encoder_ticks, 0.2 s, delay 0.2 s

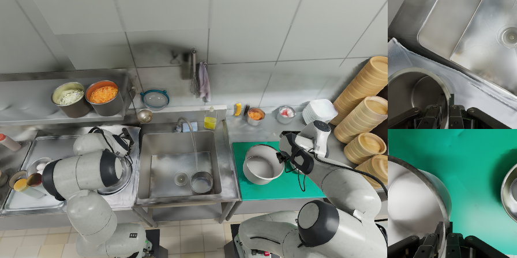R joints 8 -24 -42 -149 -14 128 -22, 346 -510 516, 2 9 -100, 0 -100 -9, 10. L joints 1 14 6 -139 -42 164 107, 545 384 394, 29 -14 -95, -85 -49 -18, 10. Camera -100 -7 1540, 56 -3 -83, -6 -100 -1
2144,1775,1569,349,1894,3503,1796,10,2055,2204,2118,468,1569,3919,3268,10

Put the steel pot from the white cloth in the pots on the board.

2167,1841,1537,332,1911,3569,1773,0,2055,2204,2118,468,1569,3918,3268,0
